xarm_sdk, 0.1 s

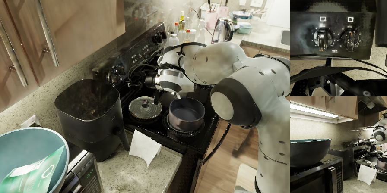R 737 -184 306, 95 19 -25, -20 98 -2, 88. Camera 110 444 923, 49 -59 -64, -77 -64 0
arm.set_servo_cartesian([736.8, -183.7, 306.4, -175.2, 75.3, -163.9])
arm.set_gripper_position(850)

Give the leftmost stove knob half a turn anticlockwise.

arm.set_servo_cartesian([737.3, -185.1, 305.7, -175.3, 75.2, -164.2])
